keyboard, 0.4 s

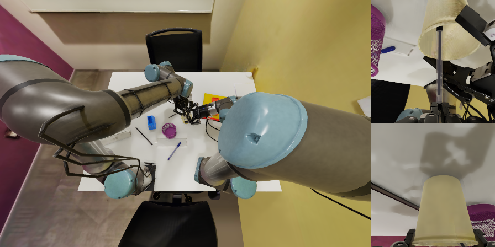R -2 692 305, -86 50 -6, 7 0 -100, 73. L 19 613 262, 43 46 -78, 88 0 48, 8. Camera 764, 0 94 35, 100 0 0

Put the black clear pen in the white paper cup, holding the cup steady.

R> x1 L> f1 w1 z19
